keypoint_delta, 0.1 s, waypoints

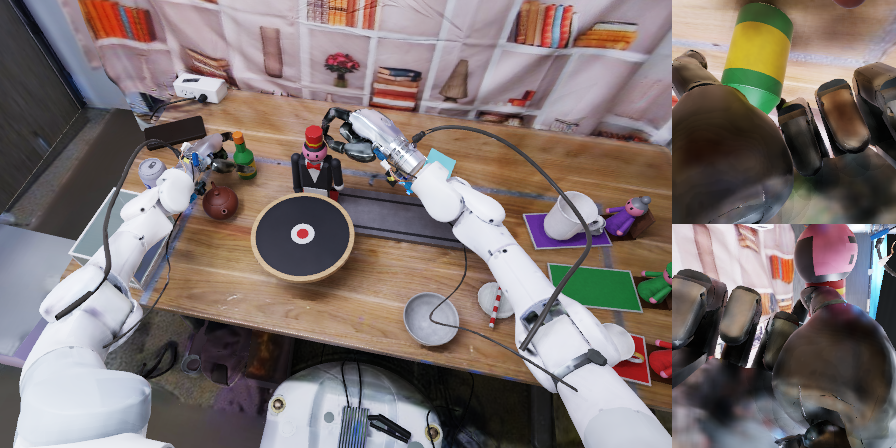R -27 627 628, -97 23 7, 5 50 -87, 0, tips 48 -165 228, 47 -170 230, 36 -145 142, 59 -145 137, 72 -151 118. L -242 829 741, 58 78 26, -41 0 91, 82, tips -54 128 226, -55 225 223, -21 160 127, 2 159 126, 18 171 111. Camera 884, 0 84 55, 100 0 0

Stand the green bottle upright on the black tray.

R490500497497480528504520460t497510507i499492504 L499500500518498466487499536t505512500i505487501
